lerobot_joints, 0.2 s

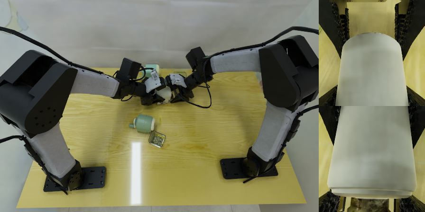R joints 23 117 69 -30 -43 -72, 317 -54 23, -11 68 -72, 99 16 0, 60. L joints -31 111 54 8 39 36, 312 -6 42, 10 -80 -59, -99 -13 1, 49. Camera -36 39 609, 46 -5 -89, -6 -100 3
{"right_j1.pos": 22.6, "right_j2.pos": 116.8, "right_j3.pos": 69.2, "right_j4.pos": -29.9, "right_j5.pos": -42.7, "right_j6.pos": -72.1, "right_grip.pos": 64, "left_j1.pos": -31.2, "left_j2.pos": 111.1, "left_j3.pos": 53.7, "left_j4.pos": 8.4, "left_j5.pos": 38.5, "left_j6.pos": 35.8, "left_grip.pos": 52}

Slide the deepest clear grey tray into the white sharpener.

{"right_j1.pos": 22.2, "right_j2.pos": 117.5, "right_j3.pos": 69.6, "right_j4.pos": -30.7, "right_j5.pos": -40.7, "right_j6.pos": -72.3, "right_grip.pos": 64, "left_j1.pos": -31.4, "left_j2.pos": 110.9, "left_j3.pos": 53.7, "left_j4.pos": 7.5, "left_j5.pos": 37.4, "left_j6.pos": 35.4, "left_grip.pos": 45}
